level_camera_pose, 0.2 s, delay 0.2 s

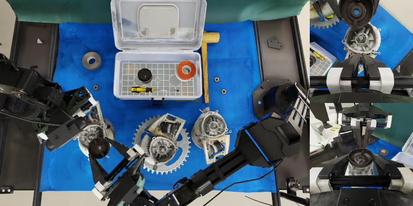R -141 547 -11, -72 13 68, 69 -1 73, 52. L -205 569 58, 23 93 -30, -79 -1 -61, 0. Camera 784, 0 98 21, 100 0 0
R465637247428513568569499573052 L449642264523593470421499439000

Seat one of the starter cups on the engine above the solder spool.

R465631249428510569569501572012 L449646264523592469421499439000
